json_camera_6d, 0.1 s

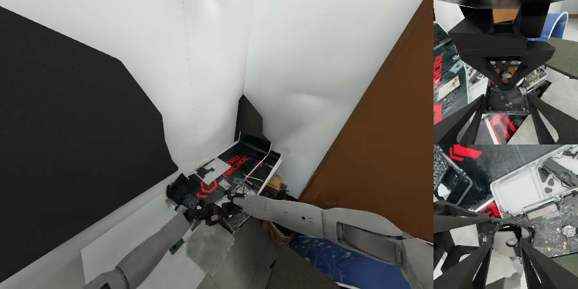R 62 425 770, -26 64 72, 95 2 32, 45. L 20 439 771, 85 22 48, 15 77 -62, 70. Base. Camera 870, 0 -83 -55
{"right": {"position": [0.062, 0.425, 0.770], "rotation": [-0.193, -0.769, 0.609, 0.946, 0.020, 0.325], "gripper": 0.045}, "left": {"position": [0.020, 0.439, 0.771], "rotation": [0.505, -0.602, -0.618, 0.154, 0.768, -0.622], "gripper": 0.070}, "base": [0.000, 0.000, 0.000]}

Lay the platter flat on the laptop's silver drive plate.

{"right": {"position": [0.063, 0.425, 0.770], "rotation": [-0.192, -0.769, 0.609, 0.944, 0.024, 0.328], "gripper": 0.032}, "left": {"position": [0.017, 0.437, 0.772], "rotation": [0.506, -0.604, -0.615, 0.159, 0.766, -0.622], "gripper": 0.050}, "base": [0.000, 0.000, 0.000]}
